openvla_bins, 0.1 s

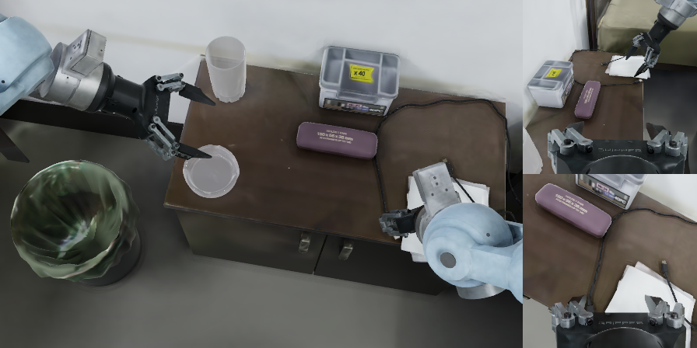R 251 54 948, 4 -8 100, 94 -32 -7, 82. L -76 -67 856, 79 27 55, -4 92 -39, 88. Camera 1384, 0 -40 -92

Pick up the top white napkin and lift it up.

133 132 127 124 128 141 214 128 128 128 128 128 128 216
